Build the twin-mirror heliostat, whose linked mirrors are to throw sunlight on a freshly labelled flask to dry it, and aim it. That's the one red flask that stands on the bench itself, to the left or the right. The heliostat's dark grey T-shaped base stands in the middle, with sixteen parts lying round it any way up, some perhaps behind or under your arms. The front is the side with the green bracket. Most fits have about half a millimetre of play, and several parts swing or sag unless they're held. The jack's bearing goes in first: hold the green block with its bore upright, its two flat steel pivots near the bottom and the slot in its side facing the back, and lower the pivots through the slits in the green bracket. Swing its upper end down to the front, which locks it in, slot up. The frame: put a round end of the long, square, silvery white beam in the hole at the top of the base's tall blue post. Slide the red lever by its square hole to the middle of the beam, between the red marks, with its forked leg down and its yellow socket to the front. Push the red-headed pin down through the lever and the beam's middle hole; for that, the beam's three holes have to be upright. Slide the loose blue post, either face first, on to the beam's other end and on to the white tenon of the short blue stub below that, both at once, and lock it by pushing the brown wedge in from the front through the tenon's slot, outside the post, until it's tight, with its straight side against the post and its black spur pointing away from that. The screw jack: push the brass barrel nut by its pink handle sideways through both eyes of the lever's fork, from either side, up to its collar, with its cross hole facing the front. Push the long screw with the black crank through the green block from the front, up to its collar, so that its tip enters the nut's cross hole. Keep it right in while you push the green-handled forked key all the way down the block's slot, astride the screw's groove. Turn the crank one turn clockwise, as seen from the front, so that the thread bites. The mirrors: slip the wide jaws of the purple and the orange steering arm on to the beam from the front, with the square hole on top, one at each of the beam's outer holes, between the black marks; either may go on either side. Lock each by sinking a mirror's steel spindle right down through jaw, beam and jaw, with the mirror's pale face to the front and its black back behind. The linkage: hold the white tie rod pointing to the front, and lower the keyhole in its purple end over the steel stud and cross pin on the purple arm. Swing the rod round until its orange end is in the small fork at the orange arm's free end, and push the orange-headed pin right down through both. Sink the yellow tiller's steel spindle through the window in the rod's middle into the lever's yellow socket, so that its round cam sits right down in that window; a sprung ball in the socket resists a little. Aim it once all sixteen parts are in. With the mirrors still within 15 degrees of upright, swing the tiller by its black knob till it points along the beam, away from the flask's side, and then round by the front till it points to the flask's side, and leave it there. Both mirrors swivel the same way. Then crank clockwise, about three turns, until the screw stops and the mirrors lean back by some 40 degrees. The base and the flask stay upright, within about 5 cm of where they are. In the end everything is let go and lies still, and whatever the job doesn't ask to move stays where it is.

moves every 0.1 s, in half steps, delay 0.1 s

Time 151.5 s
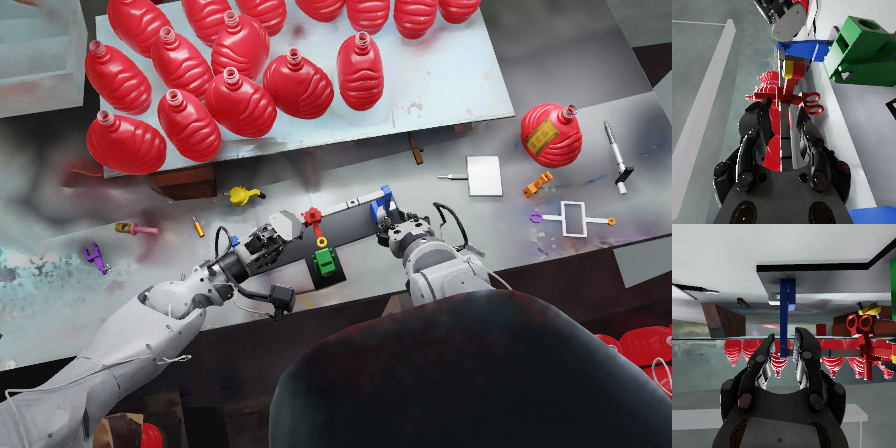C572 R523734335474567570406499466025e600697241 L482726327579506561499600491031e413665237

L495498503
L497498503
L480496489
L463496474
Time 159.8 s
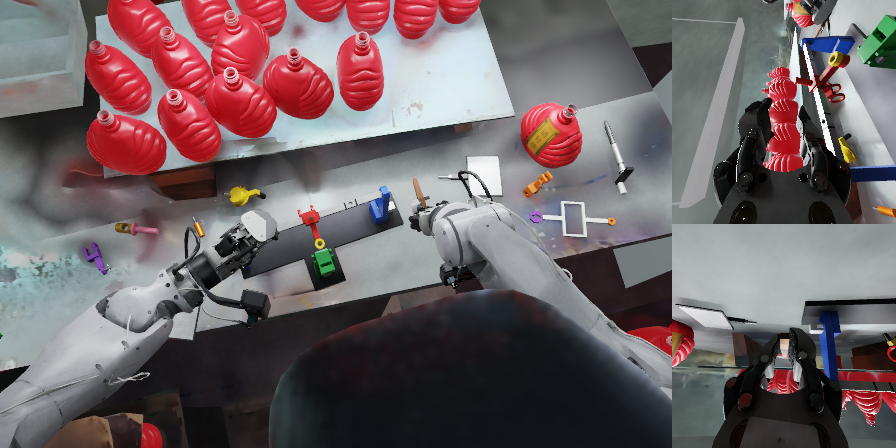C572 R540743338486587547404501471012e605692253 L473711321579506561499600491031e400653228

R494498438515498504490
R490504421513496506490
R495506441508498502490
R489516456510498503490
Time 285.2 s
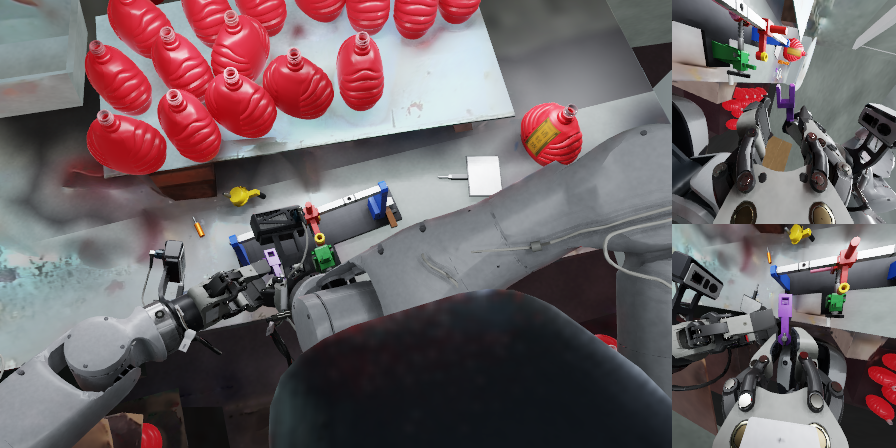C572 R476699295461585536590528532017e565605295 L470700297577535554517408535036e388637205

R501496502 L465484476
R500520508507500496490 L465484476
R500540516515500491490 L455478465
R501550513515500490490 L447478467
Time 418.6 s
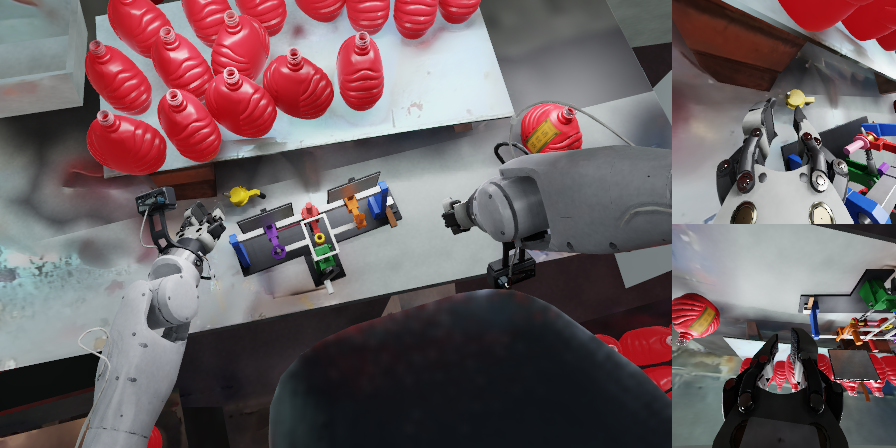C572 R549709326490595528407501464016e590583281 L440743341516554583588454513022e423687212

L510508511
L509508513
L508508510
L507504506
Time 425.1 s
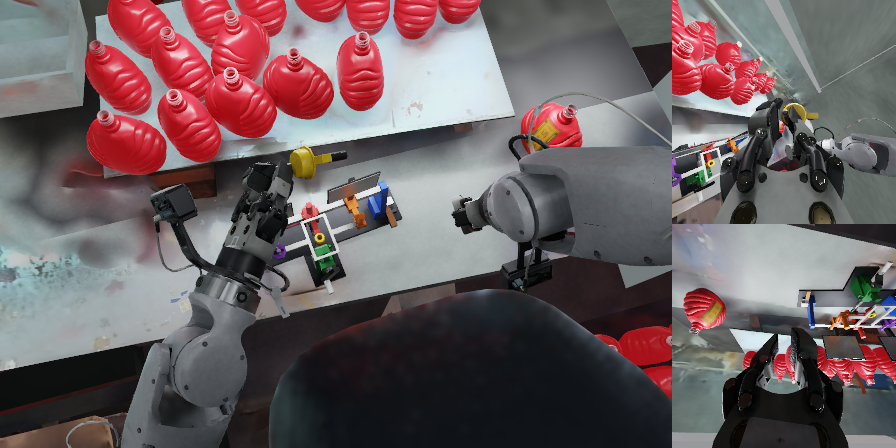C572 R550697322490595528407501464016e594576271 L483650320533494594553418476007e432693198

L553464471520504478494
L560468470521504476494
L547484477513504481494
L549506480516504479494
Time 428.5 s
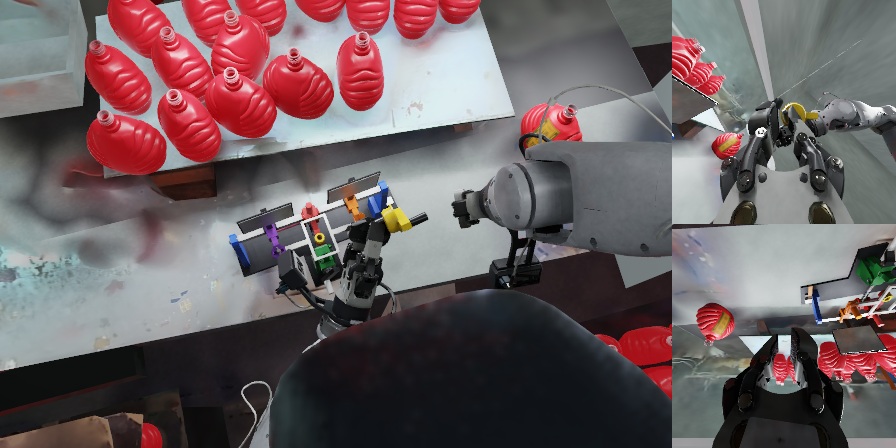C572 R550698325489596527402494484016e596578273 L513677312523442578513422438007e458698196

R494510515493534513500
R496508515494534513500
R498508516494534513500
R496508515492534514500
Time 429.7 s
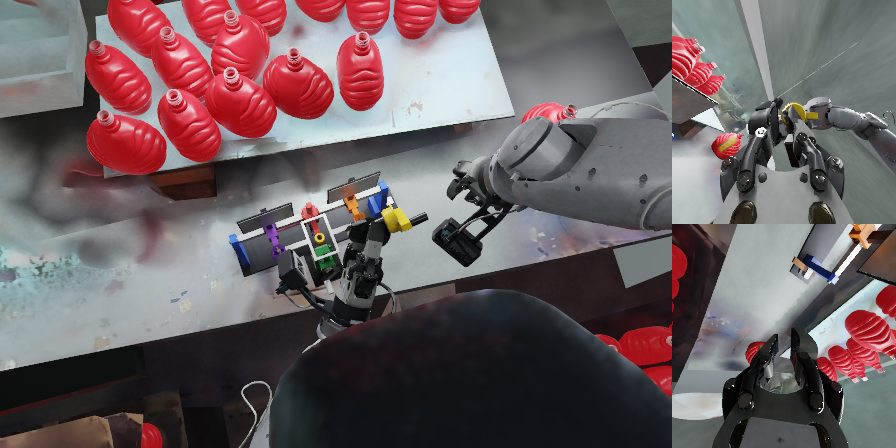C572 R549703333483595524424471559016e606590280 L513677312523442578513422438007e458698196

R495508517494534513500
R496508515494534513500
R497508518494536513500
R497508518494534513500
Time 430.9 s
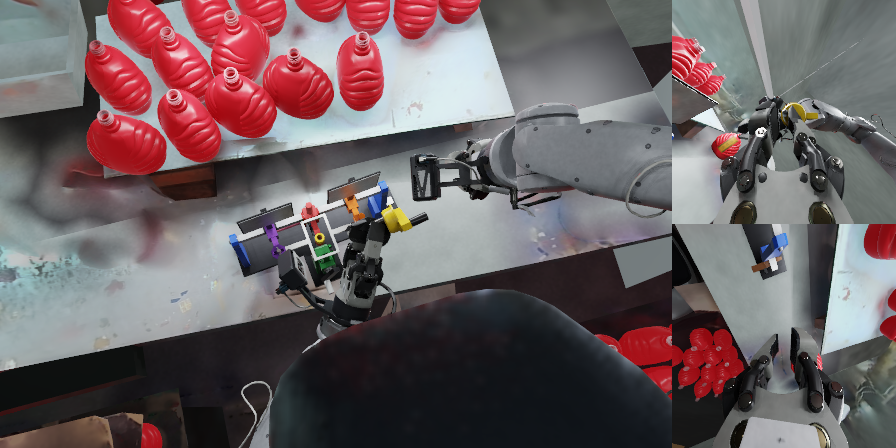C572 R548707343476593528497470596016e610599284 L513677312523442578513422438007e458698196

R498508516493534513500
R499504510496520507500
R497504512498520508500
R496506514496528509500
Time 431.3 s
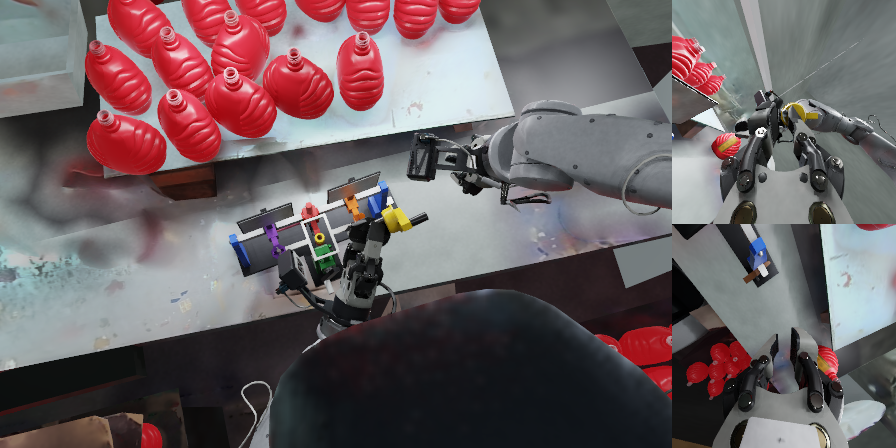C572 R548708346476592529519475595016e610602285 L513677312523442578513422438007e458698196

R499506510496520507500
R497504510494522509500
R497502510491530512500
R498502508494520507500
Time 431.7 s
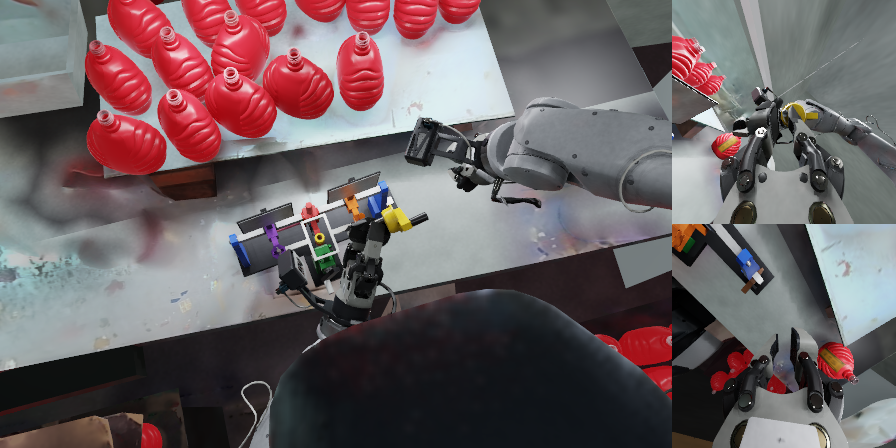C572 R548709347475592529537481591016e611604286 L513677312523442578513422438007e458698196

R499502504499506502500
hold
hold
hold
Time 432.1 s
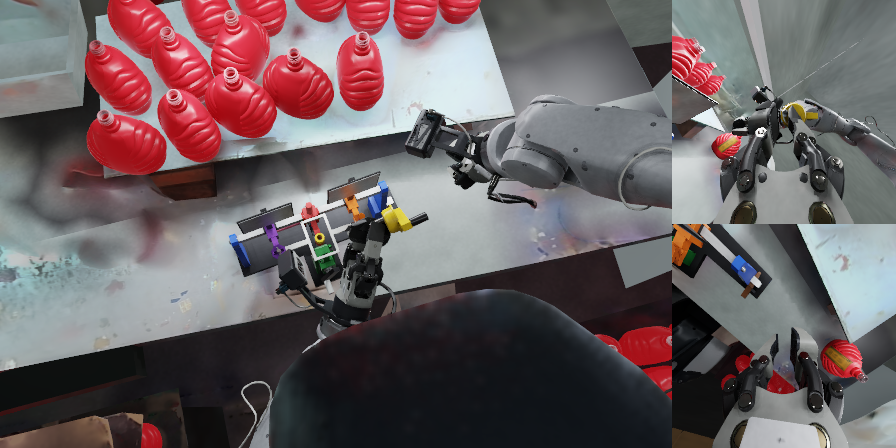C572 R548709348475592530543483589016e611605286 L513677312523442578513422438007e458698196

hold
R494496498492512506500
R492494498483524510500
R492488498477526510500
R492484492474524512500
R489480487472520511500
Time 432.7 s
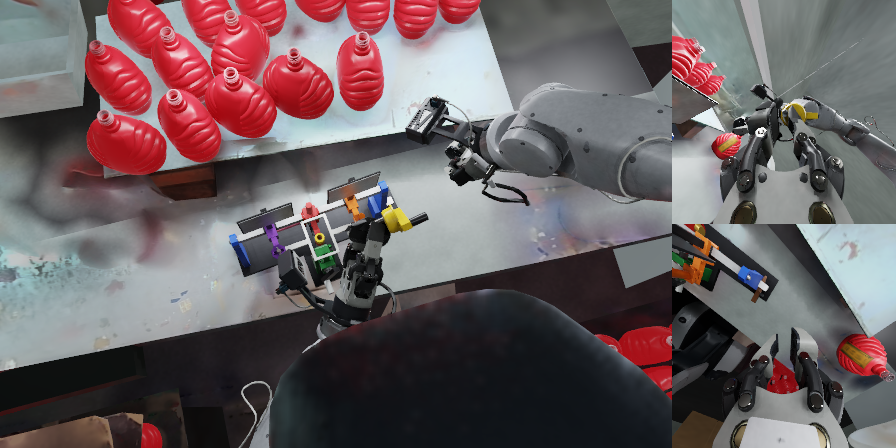C572 R546708346473594521557498582016e611606287 L513677312523442578513422438007e458698196

R490478483470518511500
R488476484470518511500
R486476484468518512500
R488478484470516511500
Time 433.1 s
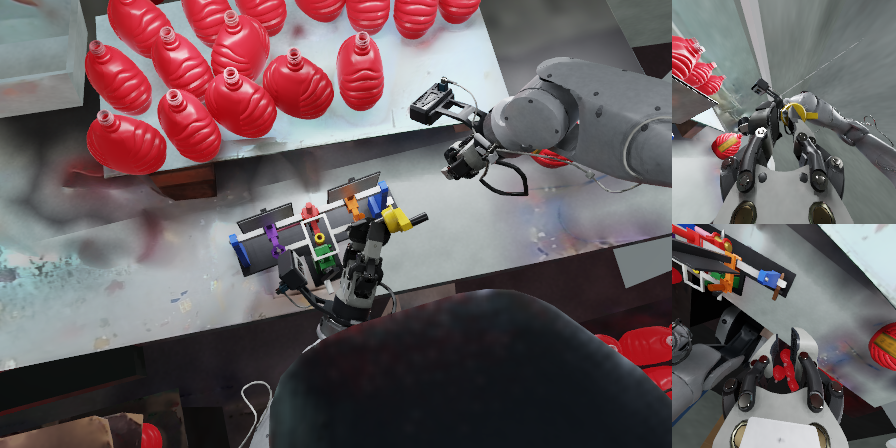C572 R543703342466594503567521571016e611607287 L513677312523442578513422438007e458698196

R488478484470516511500
R486478482468518510500
R488478482470518511500
R488478482470518511500
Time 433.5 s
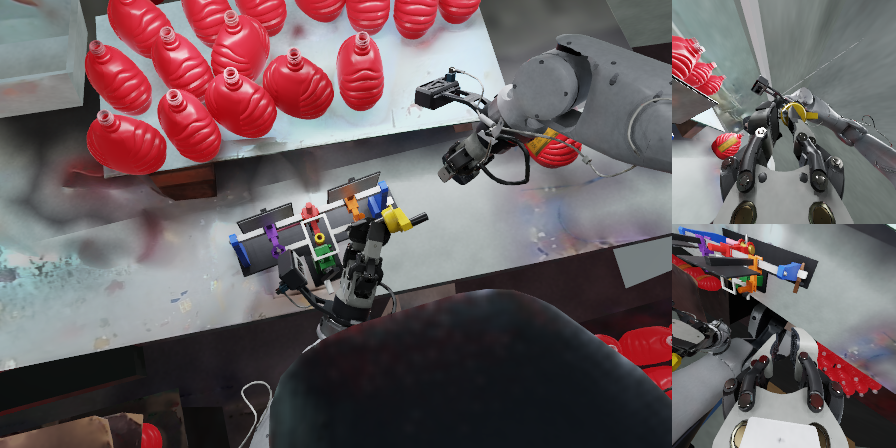C572 R541699338458590487572542555016e610609288 L513677312523442578513422438007e458698196

R488478482468518512500
R488480482468518512500
R490480483468518510500
R490478483468518510500
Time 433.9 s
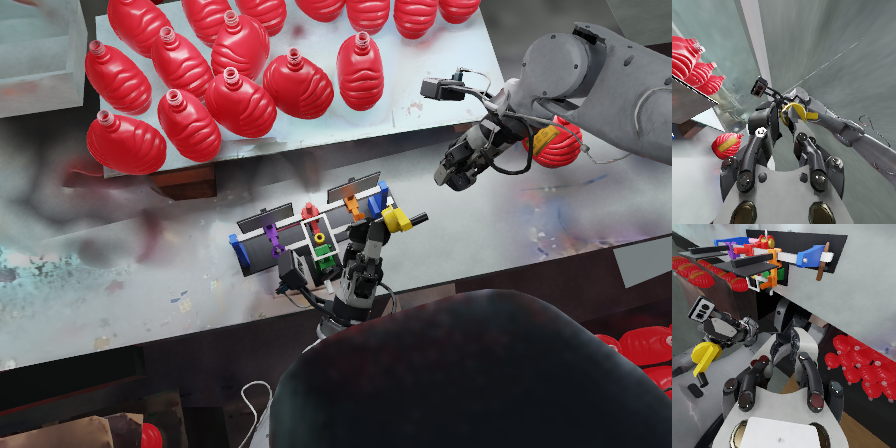C572 R538694333448581472574559534016e610612289 L513677312523442578513422438007e458698196

R488478482470518511500
R489480480468518510500
R489478480468516512500
R490478483468518512500
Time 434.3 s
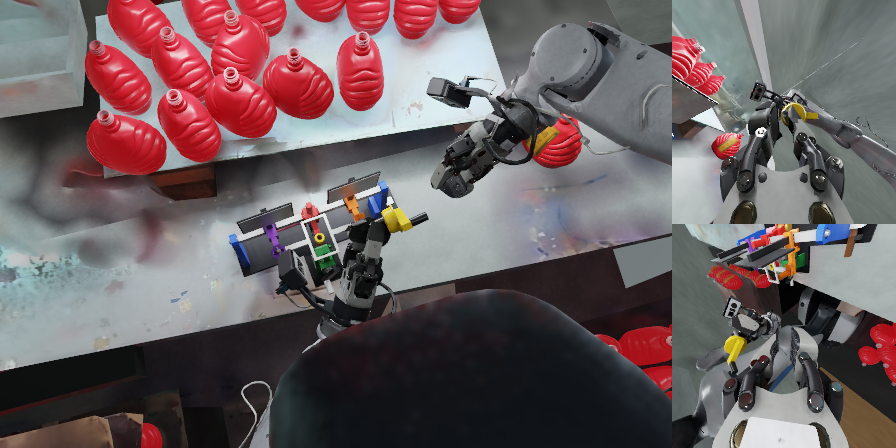C572 R535689329438569462571569509016e610615290 L513677312523442578513422438007e458698196

R491480481468518510500
R491480481468518510500
R489478480468518512500
R489478479468516512500
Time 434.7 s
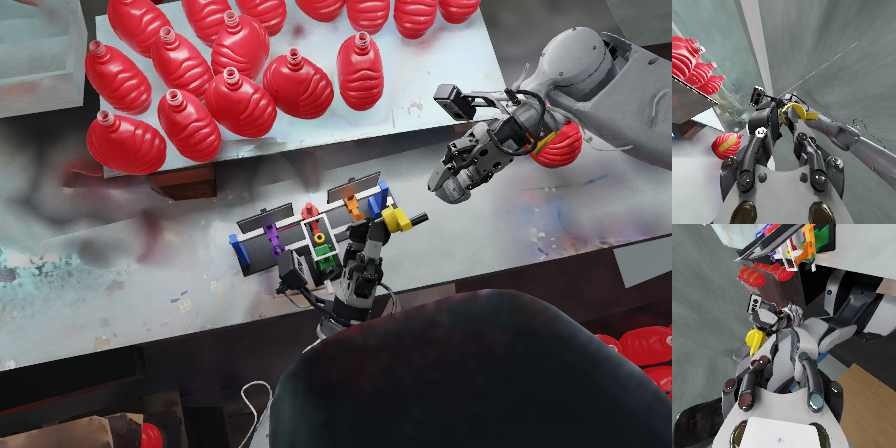C572 R533684325428554457565574483016e613618289 L513677312523442578513422438007e458698196

R490478477468516512500
R489478479468518512500
R489478479468518510500
R489478479468516510500
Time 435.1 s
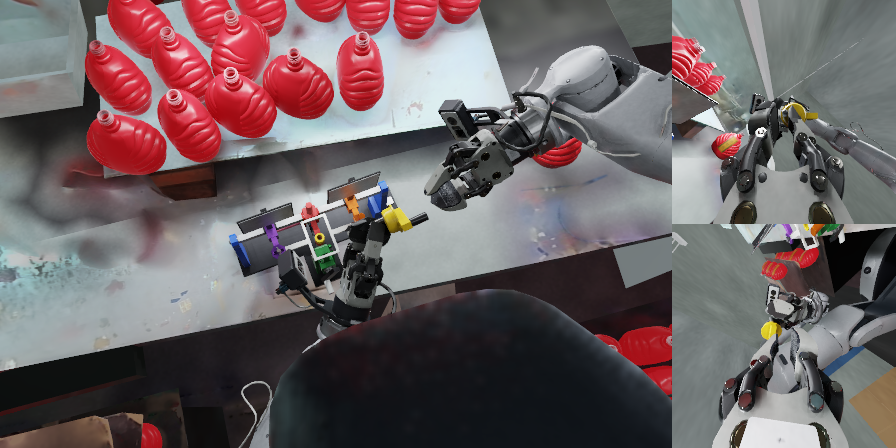C572 R530679321418537456555572458016e616621287 L513677312523442578513422438007e458698196

R489476479468516512500
R489478480468518512500
R489478479468518512500
R495488486481510508500
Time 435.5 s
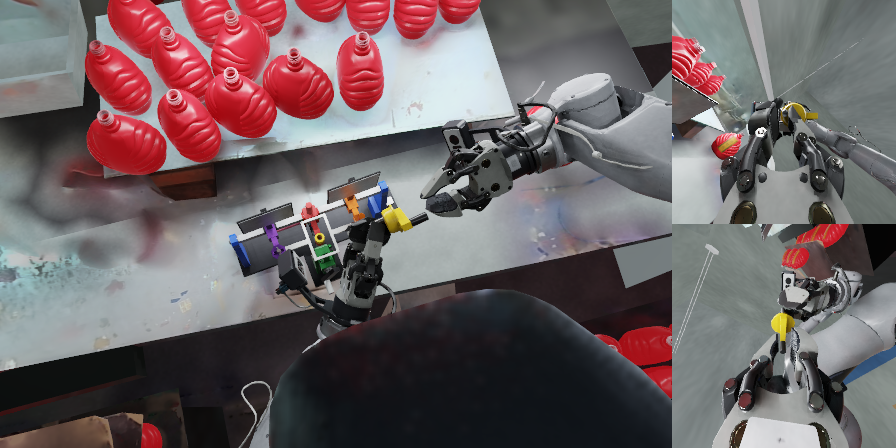C572 R527674317410520460543564436016e621623285 L513677312523442578513422438007e458698196

R500498494
hold
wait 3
R486502496499498502500
R477504494501498504500
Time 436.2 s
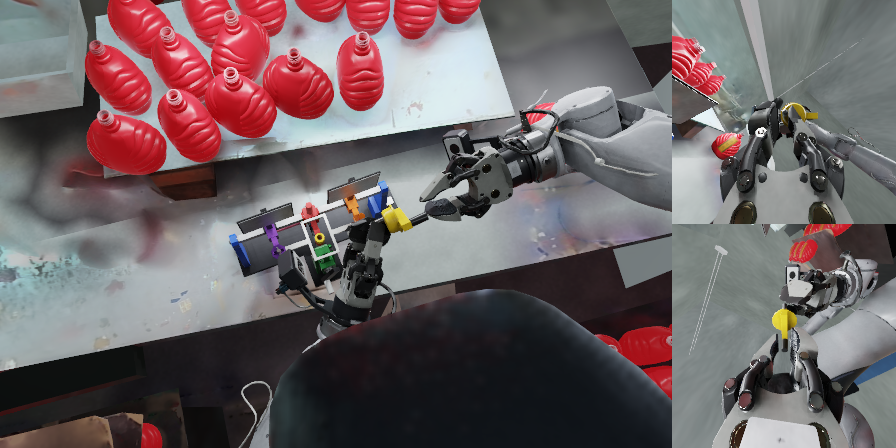C572 R527673316409515462539561432016e622624283 L513677312523442578513422438007e458698196

R477506494
R481506493
R481504493499498502500
R484502492
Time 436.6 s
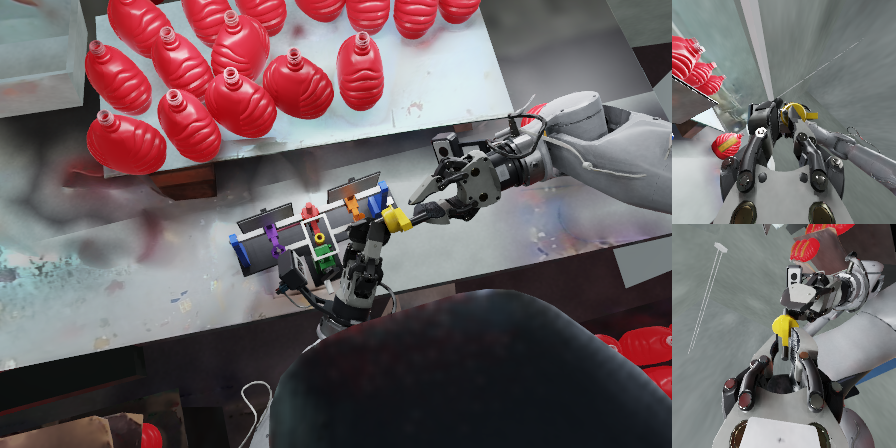C572 R523674315409514461538562432016e621625285 L513677312523442578513422438007e458698196

R486502492
R485502494
R483502493
R489502493
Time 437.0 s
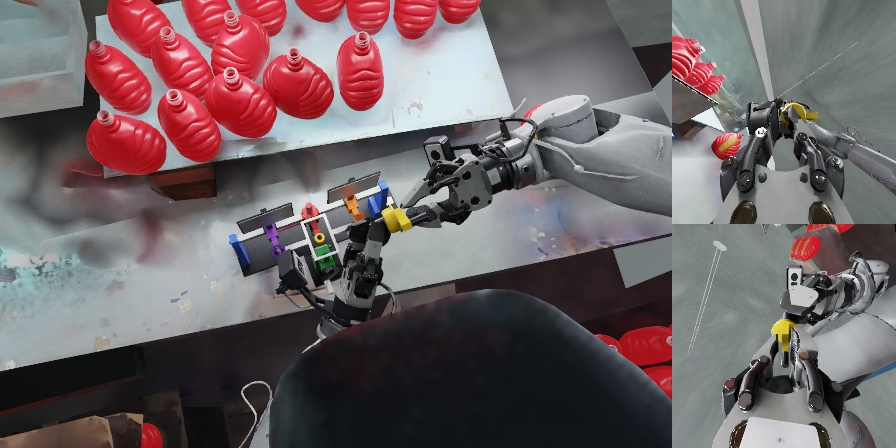C572 R520675314409513461538562432016e620625286 L513677312523442578513422438007e458698196

R495500495502498501483
R498500499502500501483e493492504
R498500499500500500491
R498500499500498500491
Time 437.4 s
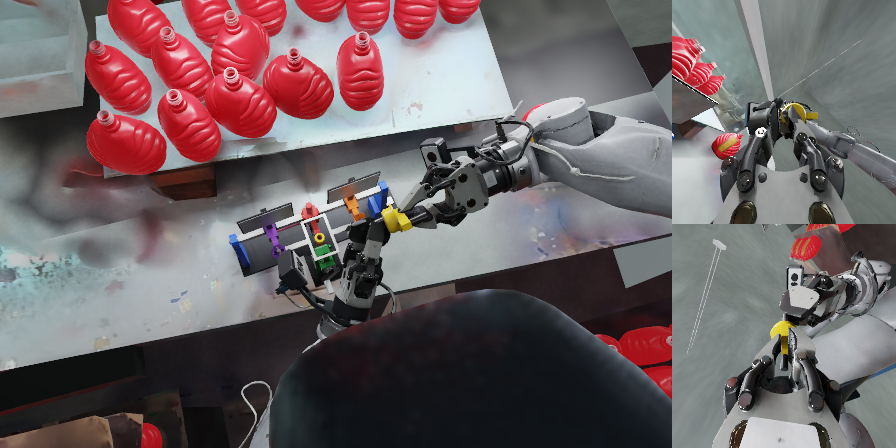C572 R519675313409513461538563432009e619625286 L512677312523442578513422438007e458698196

R498500499500498500491
hold
hold
hold
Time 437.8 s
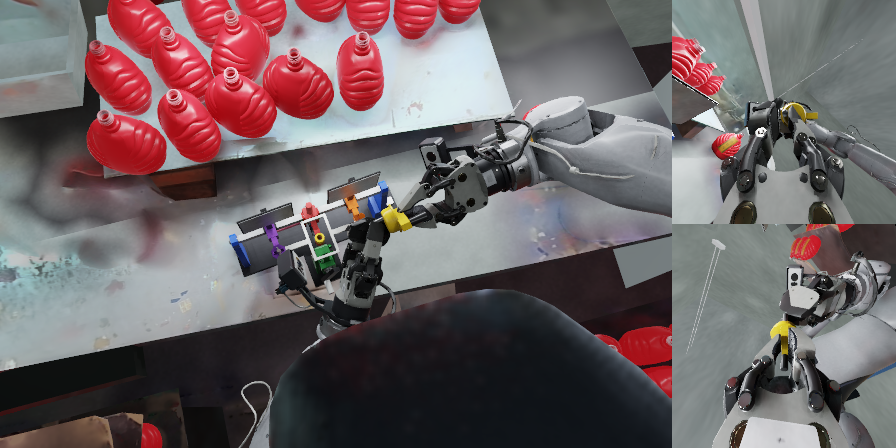C572 R519675313409513460538563432009e618624287 L512677312523442578513422439007e457698196

hold
L501500498500502500514
L501500498500502500513
L500500500500500500510
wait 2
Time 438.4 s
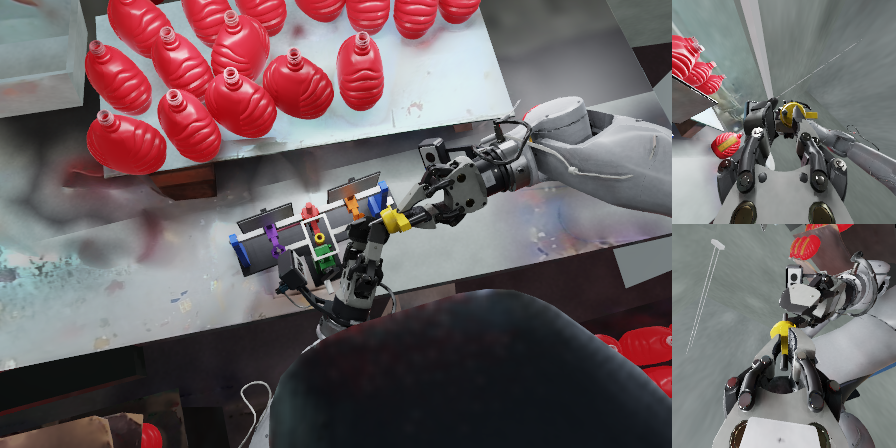C572 R519675313409513460539563432009e618624287 L513677312524442578512422438018e457698196

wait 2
L494512484
L490524466
L486532453
L481530445
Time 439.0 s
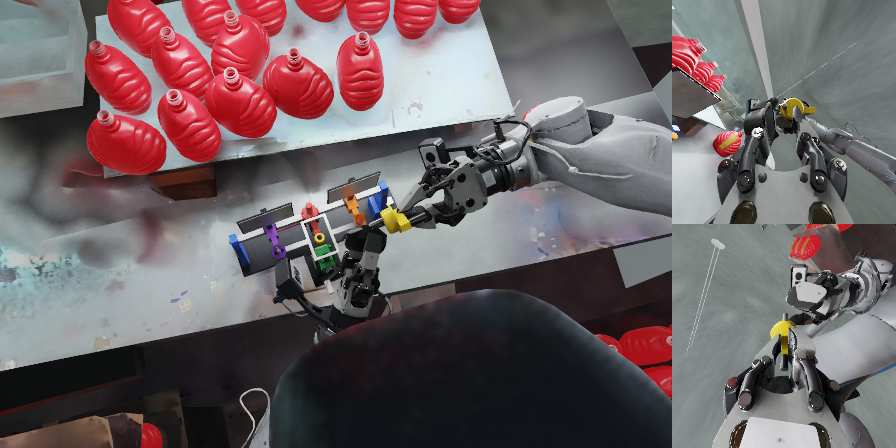C572 R519675313409513460539563432009e618624287 L511680308523442578512422438018e456698193

R493508502508494492491 L470514440
R485518502519488484491 L462500438
R483516502519490484491 L467494452e454488461
R483516502516490486491 L467492452e451484464
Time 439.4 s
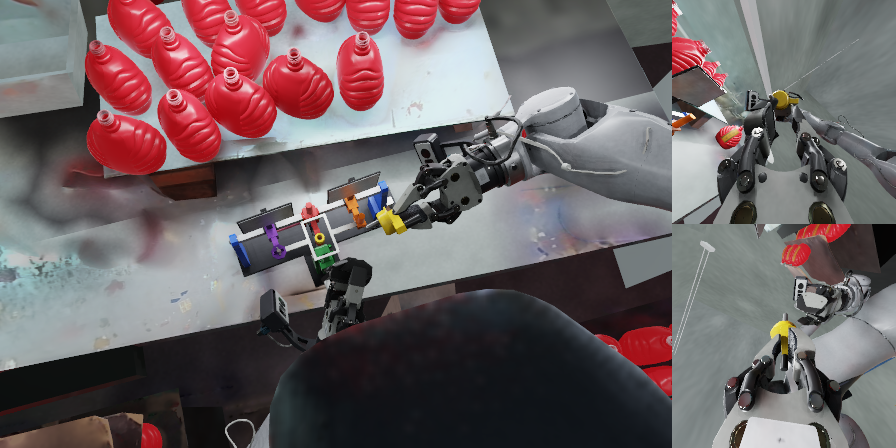C572 R517677313412522457546565439009e615622288 L505682296523442578512422438018e450696183

R483520502519486482491 L465488445
R482518504517488484491 L468492450
R480520505519488482491 L482498475
R478526505523484477491 L494498492
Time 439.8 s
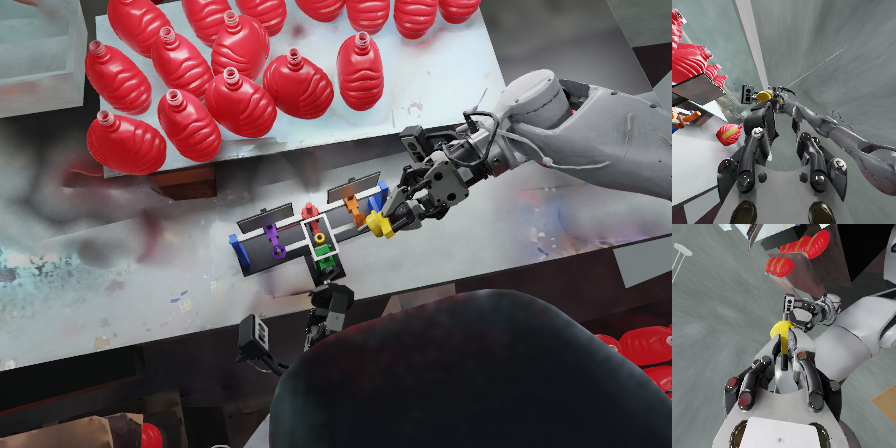C572 R514681313419537454558566452009e610619291 L499680287524442578512422439018e442693177

R474526504525482476491
R474526504527482476491
R474528504527482476491 Le488500507
R474526504527482476491 Le487500509
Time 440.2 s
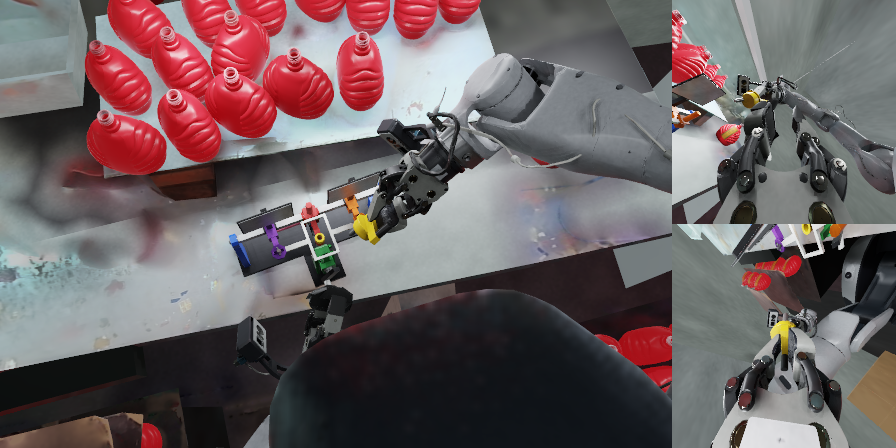C572 R509687314433558453573562471009e601614294 L499680287523442578512422439018e441693176

R474526504527482476491
R474526504527482476491
R474528504527482476491
R476528504525482476491
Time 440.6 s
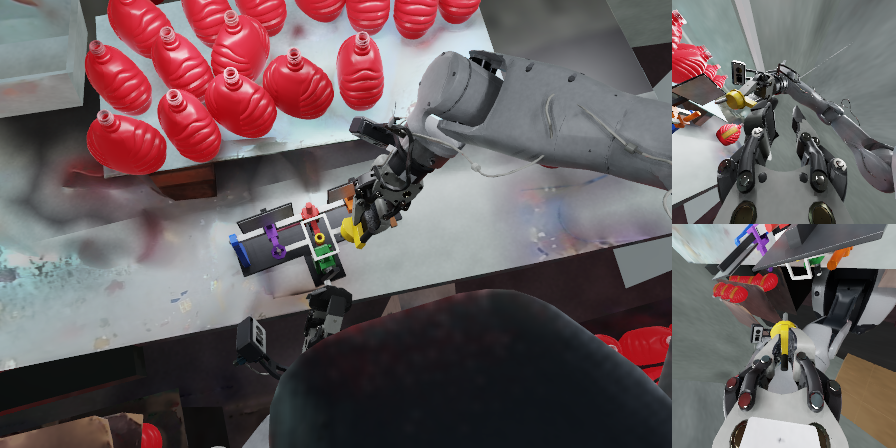C572 R504692315450576459585552492009e590608296 L499680287524442578512422438018e440693177

R476526504526482474491
R474526505527482474491
R474526505527480476491
R476528504527480476491 Le489500510
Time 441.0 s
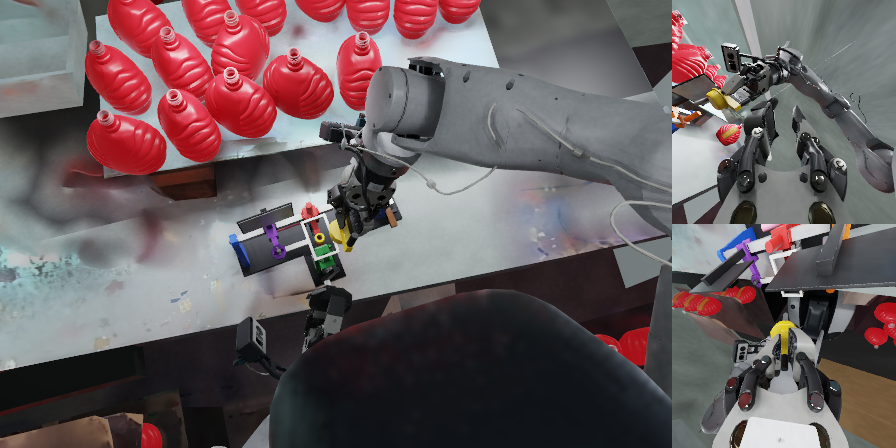C572 R500698316469590469593536512009e577604296 L499680287524442578512422438018e440693177

R474528505527482476491 Le487500511
R474526504527482476491
R476526504527482476491
R478524505522484479491
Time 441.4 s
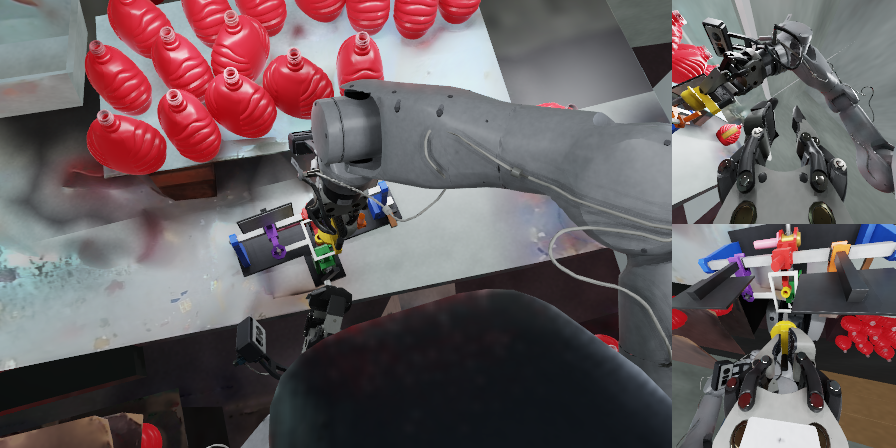C572 R495703317488598484594516529009e563602294 L499680287524442578512422438018e438692178

R482518504516488486491e457508491
R489518501511494490491
R492518498505496495491
R494518498
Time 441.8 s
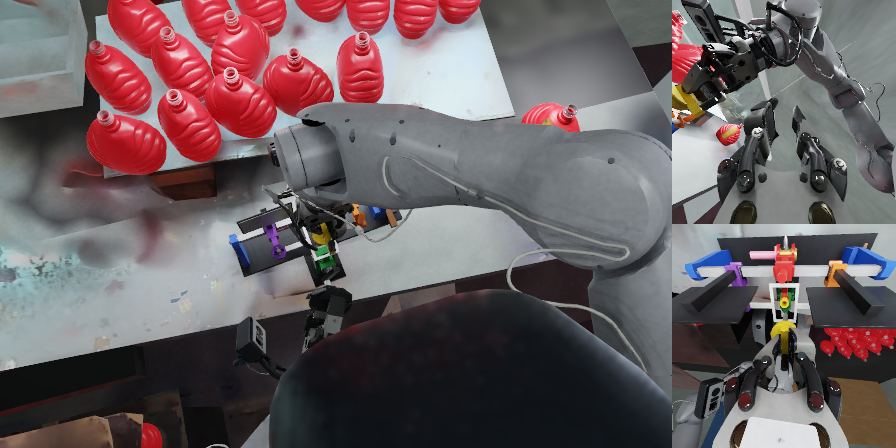C572 R492707318498600494593504536009e555603292 L499680287524442578512422438018e438692178

R498518501503498497491
R498518501503498497491
R498518501505498497491
R499514502 Le492500508
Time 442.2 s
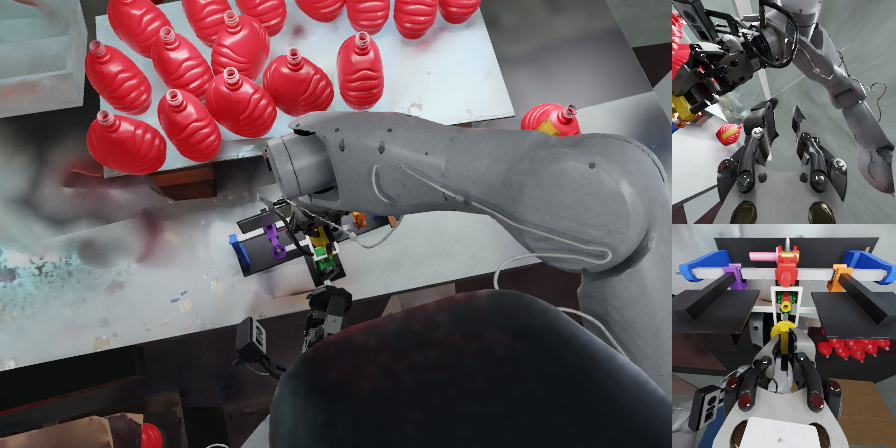C572 R491710318500600496593502538009e552605292 L499680287524442578512422438018e438692178

R502508499 Le492500508
R502504499
R502504501
hold
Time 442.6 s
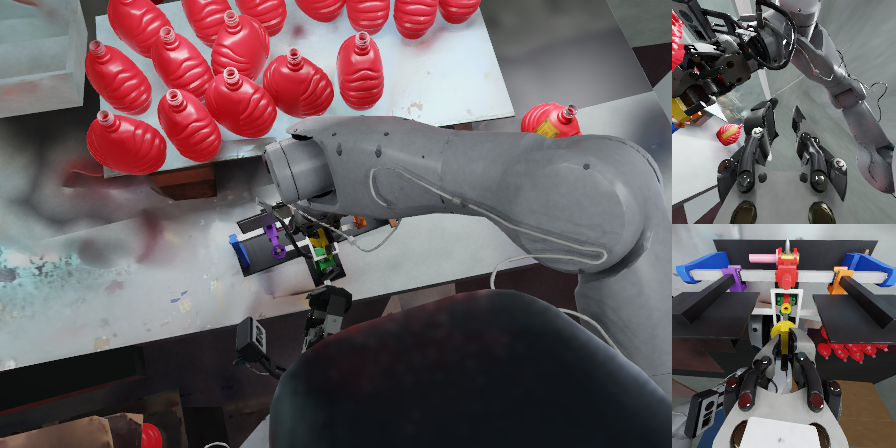C572 R491711318500600497592501538009e552605292 L499680287524442578512422438018e437692179

hold
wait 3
R500506500500498500491
R500512500499496502491
R501512498
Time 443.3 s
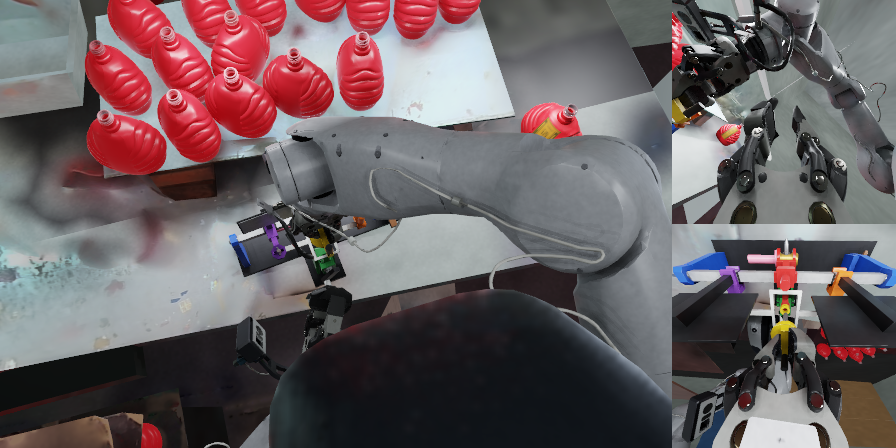C572 R491712318500600497592501539009e552606292 L499680287524442578512422438018e437692179

R501512498
R501514498
R501514498
R501512498
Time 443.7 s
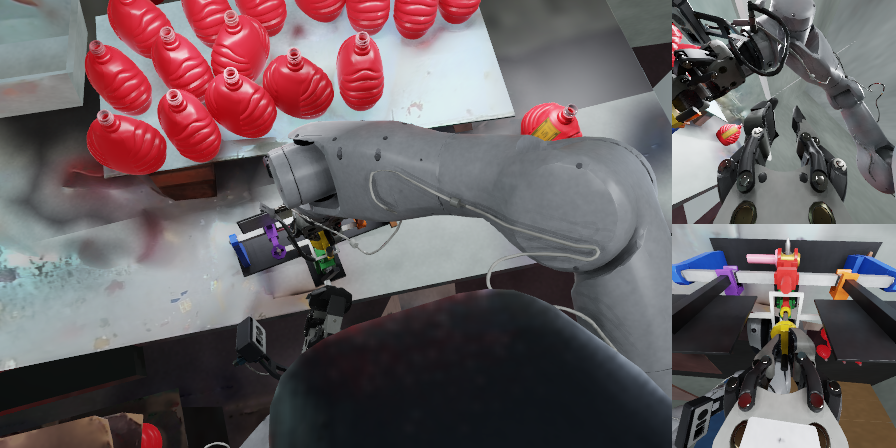C572 R491714318500600497592501540009e552607293 L499680287524442578512422438018e437692179

R501514498
R501512498
R501514498
R500514500
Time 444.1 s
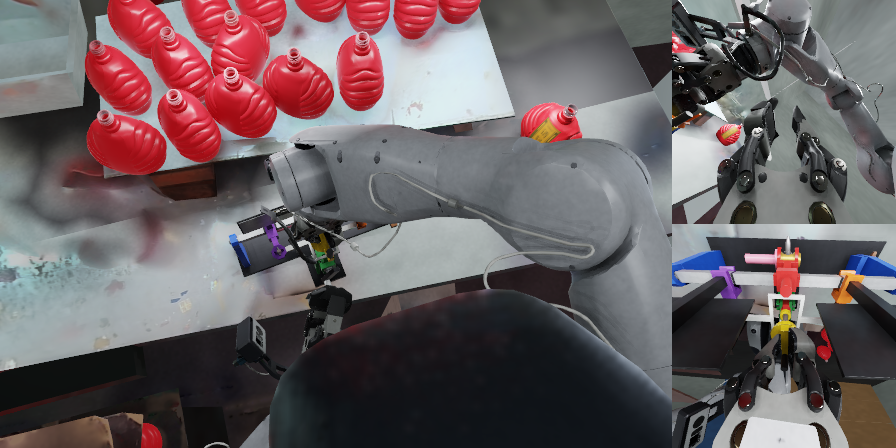C572 R491717318500600497592501540009e551609293 L499680287524442578512422438018e437692179

R500514500
R502512499
R503514495498498499491
R503514495
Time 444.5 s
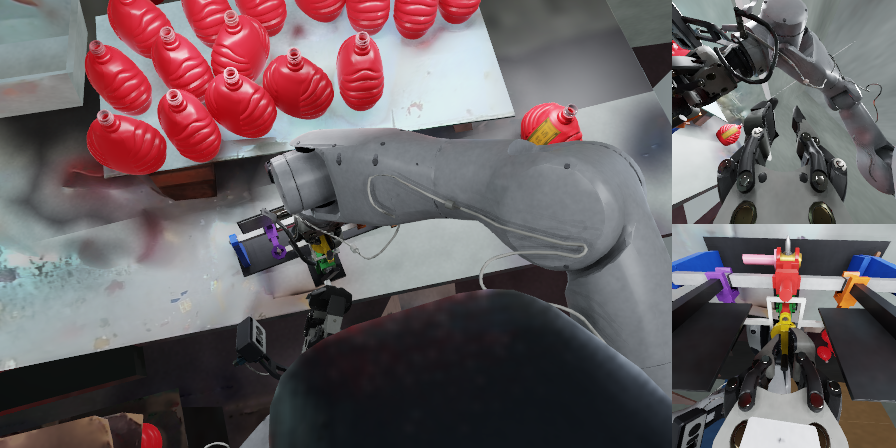C572 R491719318500600497592501540009e551610293 L499680287524442578512422438018e437692179

R501506498
R499500502500500500491
hold
hold
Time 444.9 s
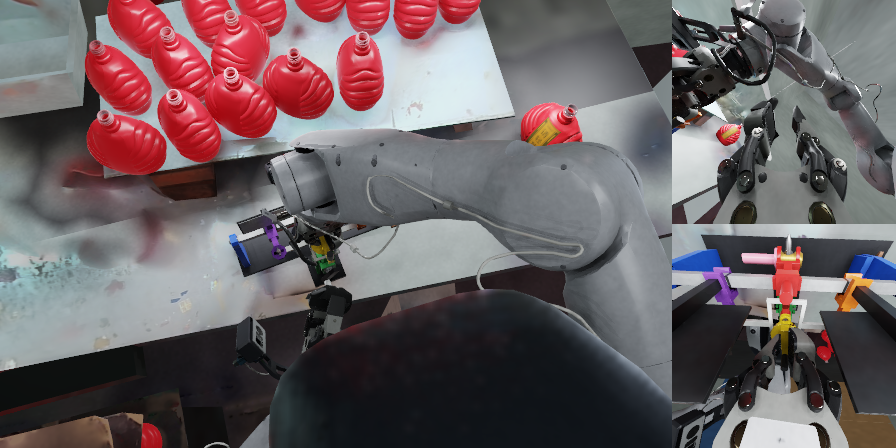C572 R491720317500600496592502540009e551611293 L499680287524442578512422438018e437692179

hold
hold
R499500502500500500514
R499500502500500500512
R500500500500500500510
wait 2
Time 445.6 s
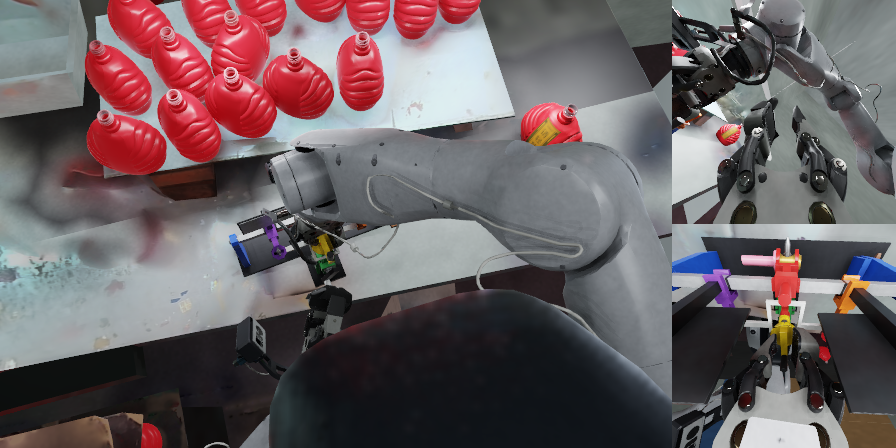C572 R492720318500600497592501540020e551610293 L499680287524442578512422438018e436692179

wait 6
R500474500 L477486494
R500448500501500502500 L452472487
R502446501513502506508 L438464484
R506458493521504508508 L439464482
R509470480519502507505 L444466483
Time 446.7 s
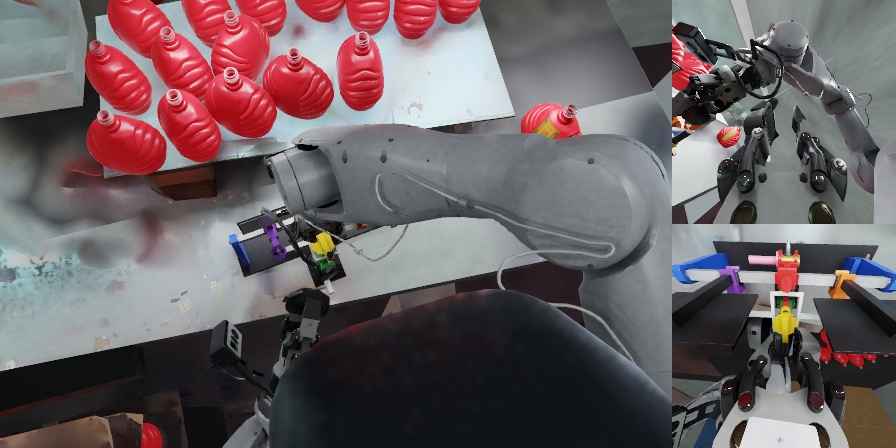C572 R492712317498600502592501539025e554605292 L489675285523442578512422439018e428688176

R509478480521500508500 L444466483
R511486480523502508500 L441462482
R510492476521502508500e516470488 L442464483
R510492476523502508500e507466483 L444464483
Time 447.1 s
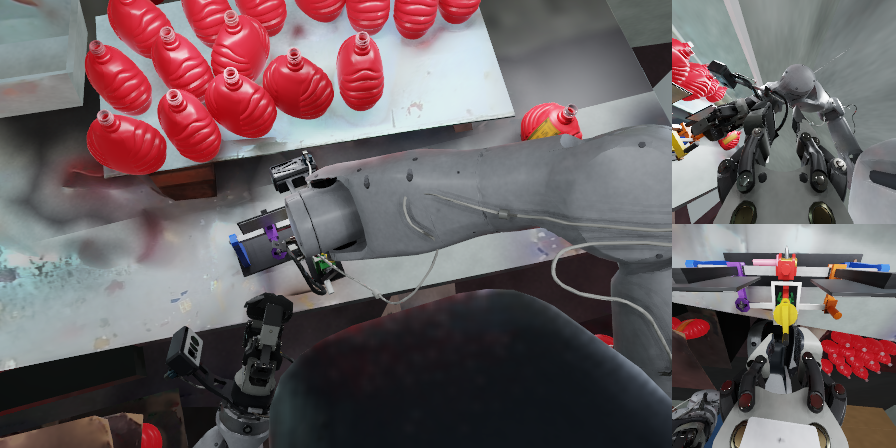C572 R493709313492598517593501538028e561600292 L477668281523442578512422439018e418679172

R513492481525500507500 L442464483
R514494477521500506500 L445466481
R512494478523502508500e492476483 L445466481
R510494478523502508500e479470476 L444466483
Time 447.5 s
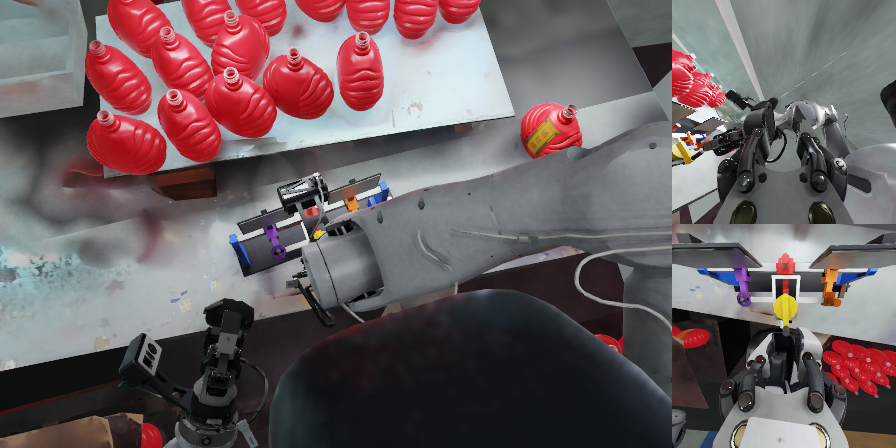C572 R495708309486593534593500536028e562596290 L465661278523442578512422439018e408668170

R513494483522500504500 L448468484
R509496488514500502500 L470480490e467450508
R503498495 L477484492
Re486482484 L475482491
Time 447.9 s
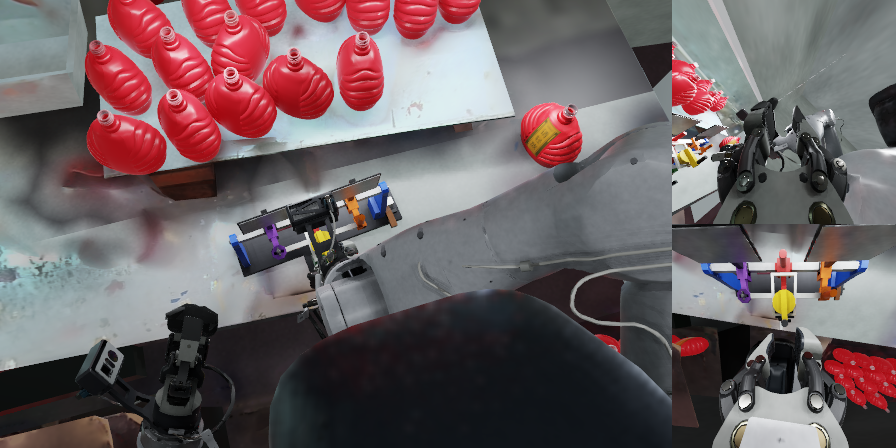C572 R497707305484588545594499535028e559592287 L456655276523442578513422439018e400657170

Re484480481 L475484491
R502498507 L481486493
R503498505 L485490494
L487490494
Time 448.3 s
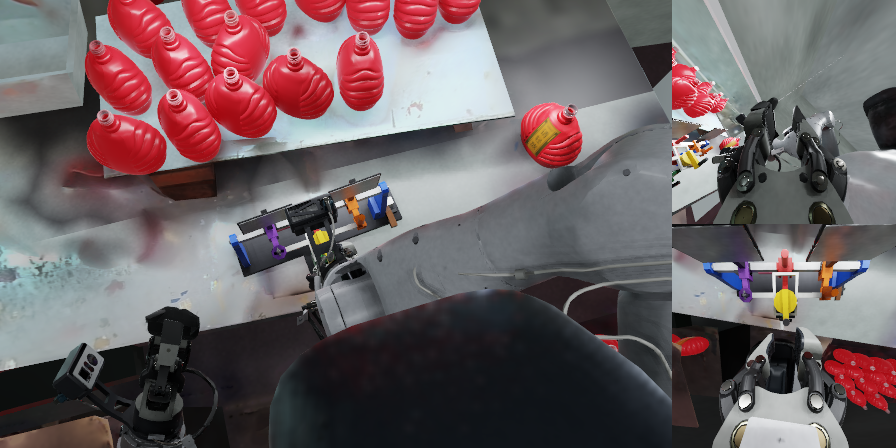C572 R496707305484588545593499536028e557590285 L452653274523442578513422439018e396649171

L488492497
Re489486487 L488492497
Re488486484 L489492495
L491492496
